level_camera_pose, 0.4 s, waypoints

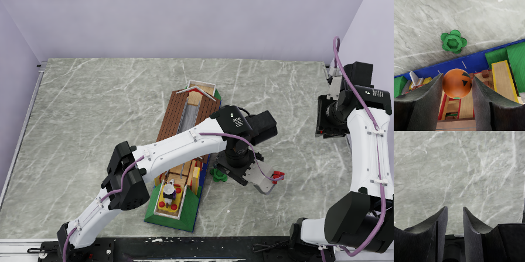R 365 756 467, 5 91 42, 99 0 -13, 19. L 116 823 390, 20 98 -3, -60 10 -79, 36. Camera 974, 3 85 52, 100 -3 0
R591689367505591542599500487019 L529706348520598497440510421036

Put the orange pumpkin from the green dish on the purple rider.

R591689367505591542599500487020 L505687333543587477458497409000
